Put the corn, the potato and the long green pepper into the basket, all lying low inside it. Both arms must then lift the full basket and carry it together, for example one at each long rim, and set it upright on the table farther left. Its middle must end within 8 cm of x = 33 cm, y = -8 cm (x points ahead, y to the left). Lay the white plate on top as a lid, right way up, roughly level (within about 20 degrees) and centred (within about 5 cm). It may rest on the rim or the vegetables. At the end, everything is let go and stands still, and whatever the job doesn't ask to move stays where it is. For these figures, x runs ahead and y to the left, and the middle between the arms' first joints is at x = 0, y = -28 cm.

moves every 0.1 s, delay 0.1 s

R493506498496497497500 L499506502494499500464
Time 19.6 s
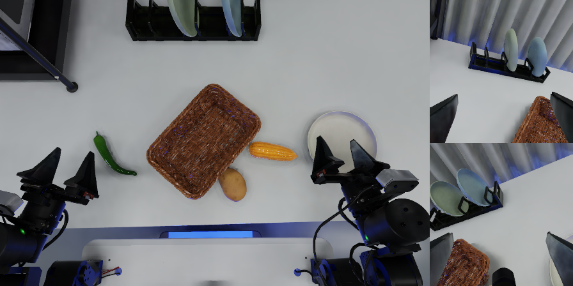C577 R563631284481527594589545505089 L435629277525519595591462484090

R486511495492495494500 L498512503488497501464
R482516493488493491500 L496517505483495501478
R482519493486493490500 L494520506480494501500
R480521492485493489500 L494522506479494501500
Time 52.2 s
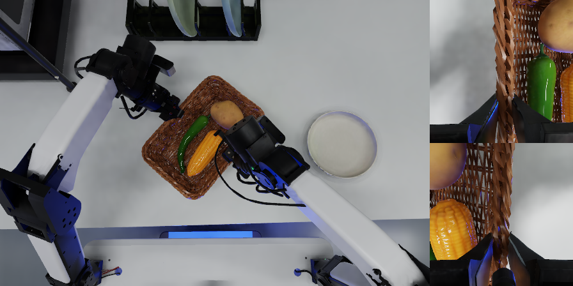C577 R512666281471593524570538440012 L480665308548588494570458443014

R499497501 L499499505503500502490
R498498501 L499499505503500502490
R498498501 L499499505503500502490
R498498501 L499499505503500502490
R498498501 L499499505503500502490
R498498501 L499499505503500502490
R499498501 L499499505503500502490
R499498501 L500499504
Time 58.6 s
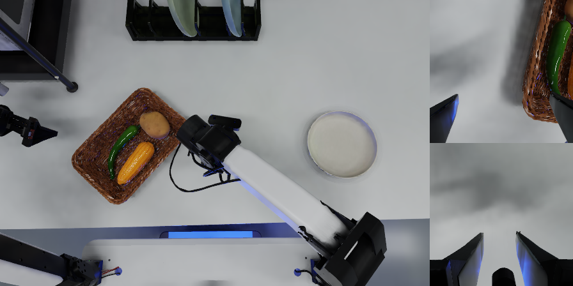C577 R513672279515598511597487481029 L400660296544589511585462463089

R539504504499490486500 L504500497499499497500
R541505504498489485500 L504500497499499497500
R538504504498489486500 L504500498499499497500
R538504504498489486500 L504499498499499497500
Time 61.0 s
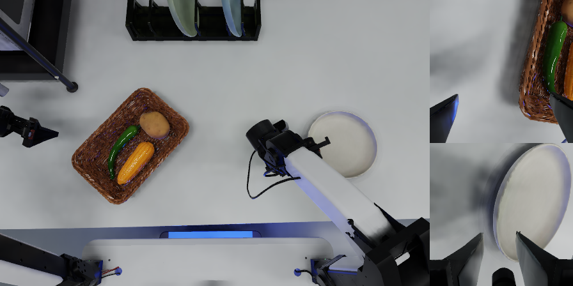C577 R565676285558578522573438528029 L401660295546588511585460464089

R504500500
R504500500
R504500500
R504500499
R504500499
R502501499
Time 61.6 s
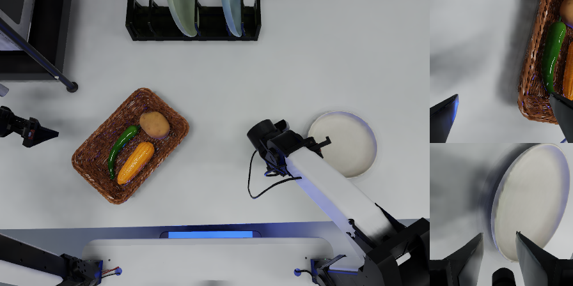C577 R565676285559578522572437528029 L401659295546588511584460464089

R502501500
R502500500
R502500499
R502501499
R502501499
R502500499
R502500499
R502501499
R502501499
R502500499
R502500499
R502501499
R502501499
R502500500
R502500499
R502500499
R502501499
R506511501
R509520502
R513525504
R515524506
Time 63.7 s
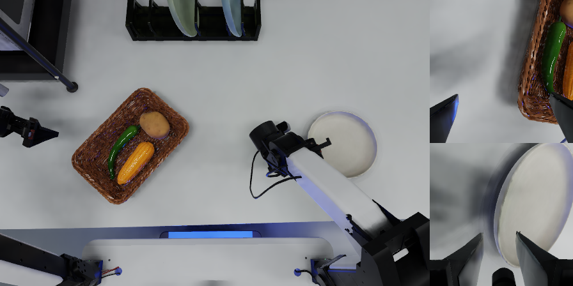C577 R567680285559578522572437528029 L401659295546588511584460464089

R514519506
R511515505
R506508502500499498471
R503504500500500498471
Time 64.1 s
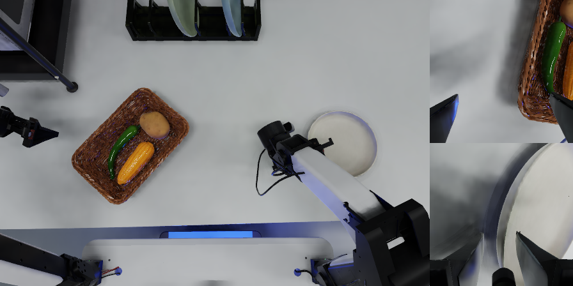C577 R571687287559578522572437528022 L401659295546588511584460464089

R502501499500500499485
R501502499500500499495
R501502498499500500495
R501502498499500500495
R501482498500500497495
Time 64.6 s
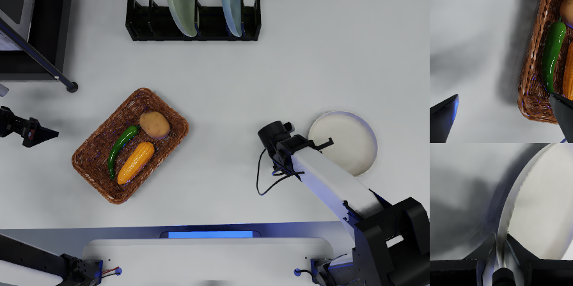C577 R572687287560577523572436528006 L401659295546588511584460464089

R501462499502500494495
R502453498503501492495
R505454497503501490496
R506472497501501492496
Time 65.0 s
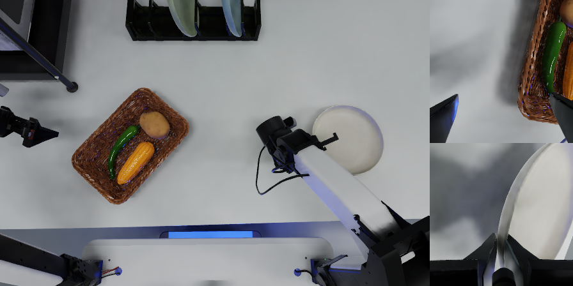C577 R571674288563574524569433527005 L401659295546588511584460464089

R506488498500501495496
R504497498500501497496
R503498500501500497496
R503498500501500497496
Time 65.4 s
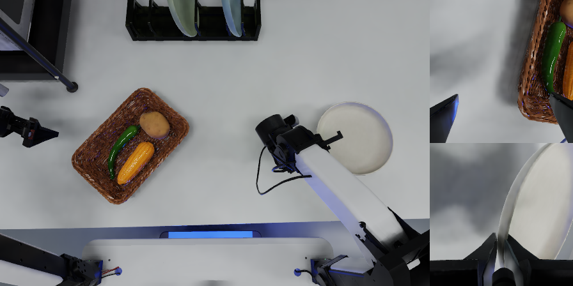C577 R571670287565572524567431527005 L401659295546588511584460464089

R503498501501500497496
R503498501501500497496
R503498501501500497496
R503498500501500497496
R503498501501500497496
R503499500
R502499500
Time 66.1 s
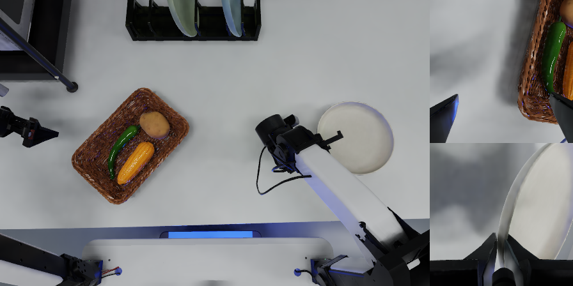C577 R572670287566571524566430527005 L401659295546588511584460464089

R502499500
R502499500
R502499500
R502499500
R502499500
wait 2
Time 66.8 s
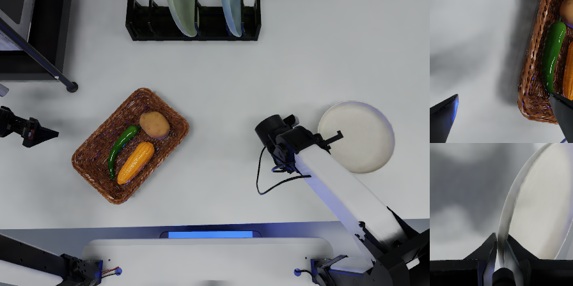C577 R572669287567570525565429526005 L401659295546588511584460464089

hold
R493497499500497500496
R485495498500493500496
R474491498500486500496
R467488497500482500496
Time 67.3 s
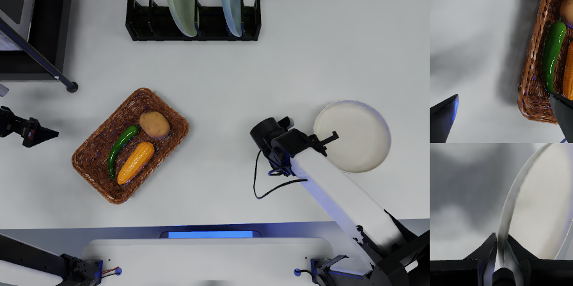C577 R568668287565570529563429530005 L401659295546588511584460464089

R474491498500486500496
R473493499500486500496
R468494499500483500496
R473495499500486500496
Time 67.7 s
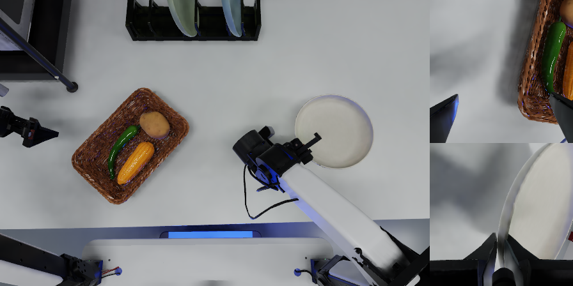C577 R557665286558570541556429542005 L401659295546588511584460464089

R473496499500486500496
R468496498500484500496
R472497499501486501496
R472497500501486501496
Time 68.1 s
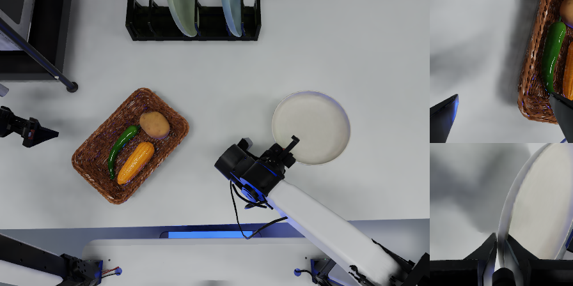C577 R546664284549570552546429553005 L401659295546588511584460464089

R467497499500483501496
R471497499500486501496
R470497499500486501496
R465497499500483501496
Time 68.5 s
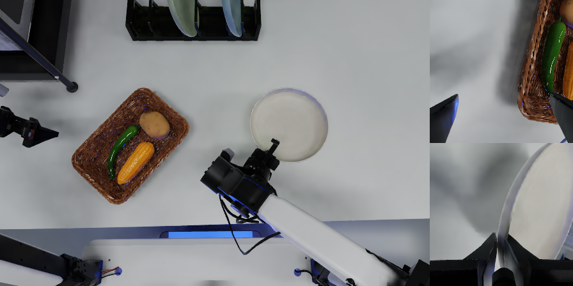C577 R536664283540570560536428560005 L401659295546588511584460464089

R469498499500486502496
R468498500500486502496
R463498499499483502496
R467498499499485502496
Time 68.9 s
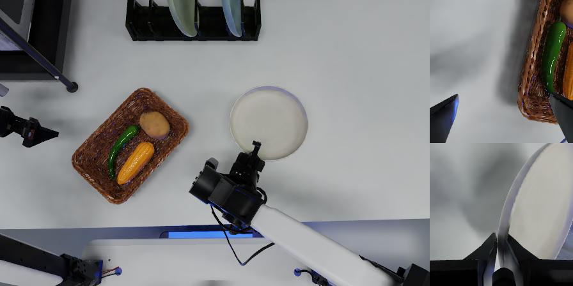C577 R525663282529569566524428565005 L401659295546588511584460464089

R466498498499485502496
R462498498499483502496
R467498498499485502496
R466497498499484502496
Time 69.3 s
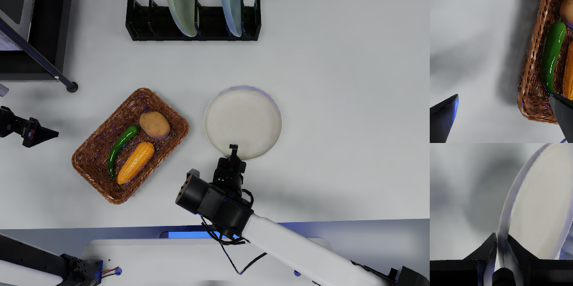C577 R514662281516570570511428569005 L401659295546588511584460464089

R461497497499482502496
R466498498499485503496
R464497498499484503496
R459497497499482502496
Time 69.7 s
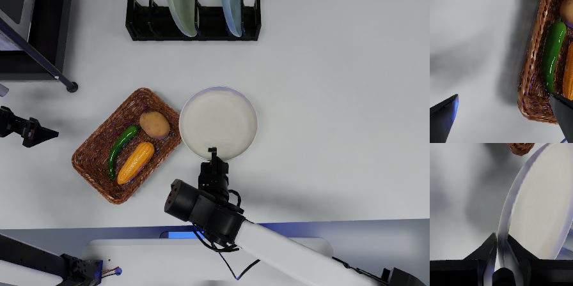C577 R503662280503570571498429570005 L401659295546588511584460464089

R465497497499485503496
R464496497499484503496
R459496497499481503496
R464496497500484503496
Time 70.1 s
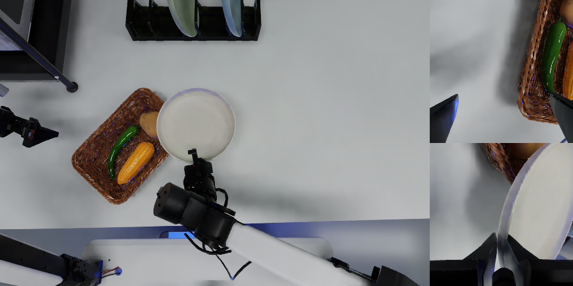C577 R492662279491571570485429569005 L401659295546588511584460465089

R462496496499483503496
R458495496499481503496
R464496496499484504496
R463497495500483504496
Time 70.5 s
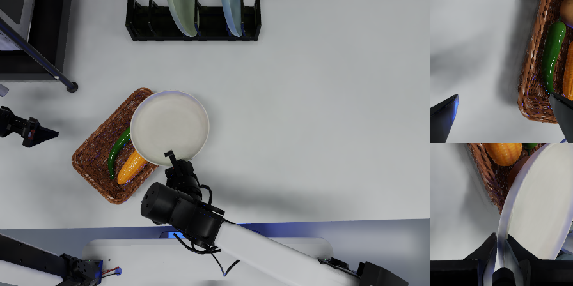C577 R481662278477571566472430566005 L401659295546588511584460465089

R458499495500481503496
R464498495499484503496
R467500495499485504496
R466503496499484504496
